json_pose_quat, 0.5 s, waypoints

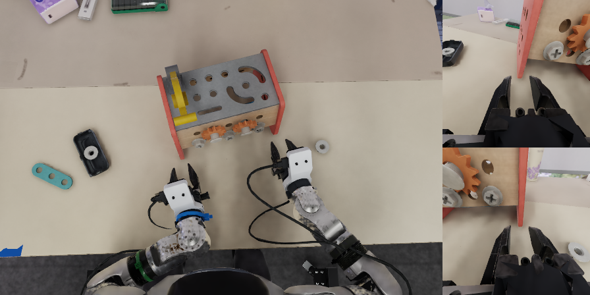R 323 -155 48, 91 23 -33, 24 -97 -3, 31. L 265 71 54, 92 19 -34, 25 -96 14, 31. Camera 103 -6 847, 26 -1 -97, -2 -100 1
{"right": {"position": [0.323, -0.155, 0.048], "rotation": [0.081, -0.811, -0.091, -0.573], "gripper": 0.031}, "left": {"position": [0.265, 0.071, 0.054], "rotation": [0.014, -0.808, -0.142, -0.572], "gripper": 0.031}}

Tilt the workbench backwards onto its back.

{"right": {"position": [0.322, -0.159, 0.037], "rotation": [0.076, -0.798, -0.096, -0.590]}, "left": {"position": [0.264, 0.066, 0.039], "rotation": [0.067, -0.796, -0.109, -0.591]}}
